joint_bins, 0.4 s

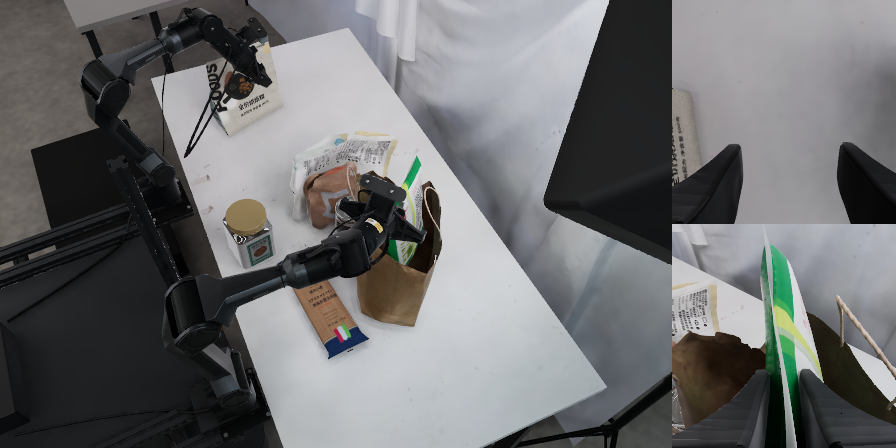R joints -4 80 -77 51 50 -60, 394 -196 370, 70 54 -47, 61 -79 -2, 14. L joints 15 76 -71 -8 59 16, 324 375 280, 53 4 -85, 7 -100 0, 49. Camera 23 -745 1217, 24 53 -81, 91 -41 0

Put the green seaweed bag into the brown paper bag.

125 138 137 140 126 108 0 80 131 128 153 119 79 129
